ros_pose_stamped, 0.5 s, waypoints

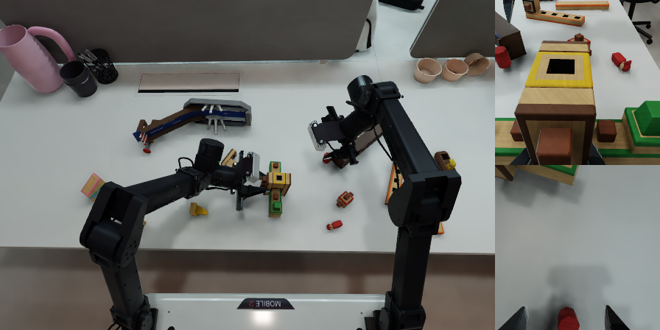R 441 -173 111, -2 47 -88, 96 26 12, 54. L 342 -12 88, -2 -93 -36, -100 3 -2, 31. Camera 2 7 865, 46 4 -89, 1 -100 -4
right_pose: {position: {x: 0.4408, y: -0.1725, z: 0.1114}, orientation: {x: -0.576, y: -0.780, z: -0.191, w: 0.154}}
right_gripper: {position: 0.0539}
left_pose: {position: {x: 0.3416, y: -0.0117, z: 0.0877}, orientation: {x: 0.569, y: -0.598, z: 0.400, w: 0.399}}
left_gripper: {position: 0.0309}

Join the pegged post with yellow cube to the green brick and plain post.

right_pose: {position: {x: 0.4515, y: -0.2430, z: 0.1104}, orientation: {x: -0.696, y: -0.676, z: -0.194, w: 0.143}}
right_gripper: {position: 0.0623}
left_pose: {position: {x: 0.3309, y: 0.0194, z: 0.0795}, orientation: {x: 0.538, y: -0.612, z: 0.389, w: 0.430}}
left_gripper: {position: 0.0000}
